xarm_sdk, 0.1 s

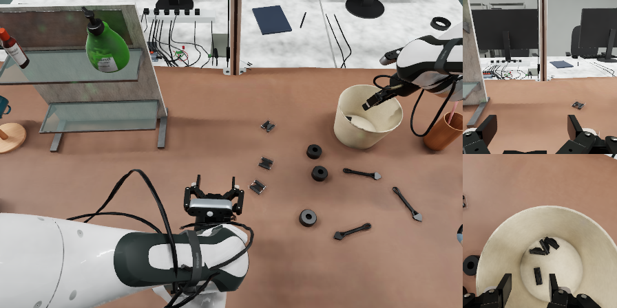R 660 -447 169, 21 27 -94, 52 -85 -12, 49. L 367 44 201, 98 -4 -20, -4 -100 0, 87. Camera 14 2 887, 53 0 -85, 2 -100 1
right.set_servo_cartesian([659.6, -447.0, 168.6, -172.6, -18.7, 29.2])
right.set_gripper_position(462)
left.set_servo_cartesian([366.6, 44.1, 200.9, -179.4, -78.2, -2.9])
left.set_gripper_position(823)

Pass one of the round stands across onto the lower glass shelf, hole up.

right.set_servo_cartesian([664.6, -444.3, 170.8, -172.5, -18.7, 29.4])
right.set_gripper_position(460)
left.set_servo_cartesian([368.9, 41.4, 198.7, -179.9, -78.1, -2.7])
left.set_gripper_position(817)
